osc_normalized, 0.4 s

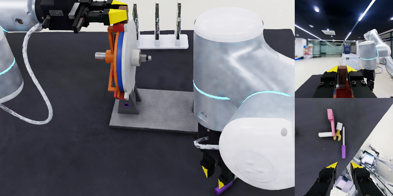R 417 -129 73, -19 -5 -98, -81 -55 19, 31. L 688 59 334, -15 -99 2, -99 15 0, 18. Camera 128 17 686, 66 0 -75, -4 -100 -3

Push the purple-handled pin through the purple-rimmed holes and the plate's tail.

[0.035, -0.083, -0.131, 0.042, 0.004, 0.019, 0.28, -0.004, -0.001, -0.002, 0.000, 0.000, 0.000, 1.00]
